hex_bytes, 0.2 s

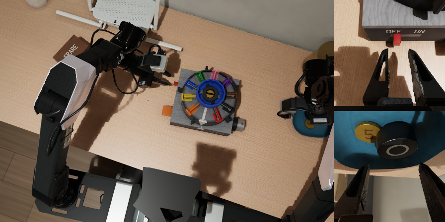R 467 878 197, 50 87 -3, 7 0 100, 59. L -2 875 300, 75 64 -16, -21 0 -98, 25. Camera 929, 0 98 22, 100 0 0

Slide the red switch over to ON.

8058017FB8008008005D7800800800800800800BF3
